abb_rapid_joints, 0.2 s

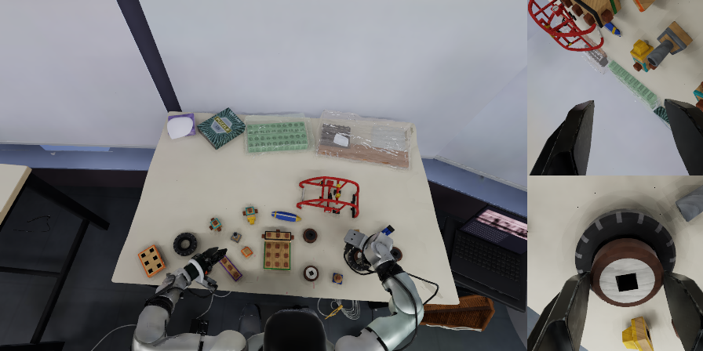R joints -74 -68 75 16 25 51 63, 293 -272 50, 1 1 -100, 83 -56 1, 51. L joints -45 103 -79 -6 55 -5 41, 279 216 109, 68 -63 -37, 22 66 -72, 50. Camera 71 60 1021, 48 2 -88, 4 -100 0
T_ROB_R: MoveAbsJ [-74.4,-68.2,75.4,16.3,25.2,50.9,63.4], vmax, fine, tool0;
T_ROB_R: g_MoveTo 50.9;
T_ROB_L: MoveAbsJ [-44.8,102.9,-78.5,-5.7,54.8,-4.7,40.6], vmax, fine, tool0;
T_ROB_L: g_MoveTo 50.2;

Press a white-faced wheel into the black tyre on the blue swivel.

T_ROB_R: MoveAbsJ [-74.1,-68.0,75.4,16.7,25.3,50.6,63.2], vmax, fine, tool0;
T_ROB_R: g_MoveTo 37.5;
T_ROB_L: g_MoveTo 50.6;
